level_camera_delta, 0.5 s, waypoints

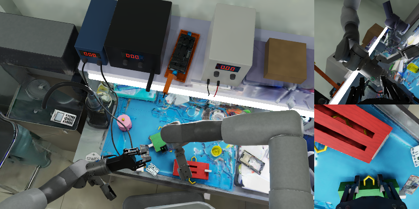R 55 1096 234, -4 100 3, -92 -3 -39, 37. L -39 912 173, 94 -28 21, 35 78 -51, 33. Camera 1163, 0 93 37, 100 0 0

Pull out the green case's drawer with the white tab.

R501495500500499500463 L500500500500500500501
